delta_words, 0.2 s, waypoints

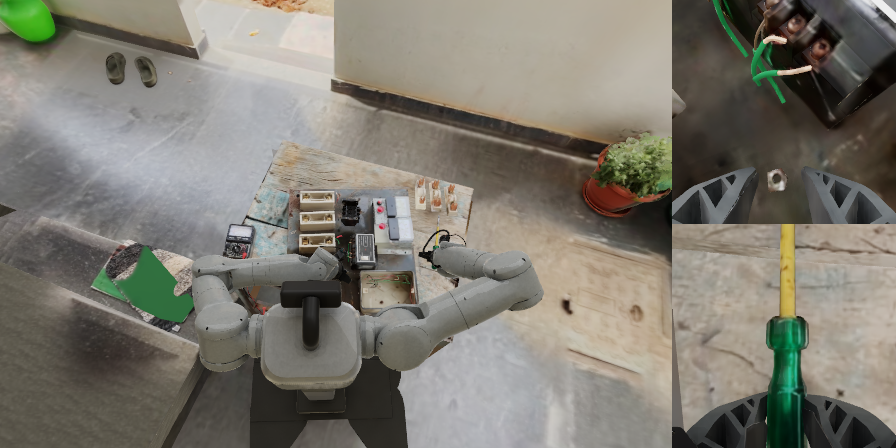R 388 1343 548, 8 92 39, 98 0 -21, 20. L 36 1347 508, 27 91 32, 77 0 -64, 24. Camera 1382, 1 89 46, 100 -2 0

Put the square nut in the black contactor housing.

R left 1 down 21 near 4 tipaway 0 close 20 L right 0 close 1
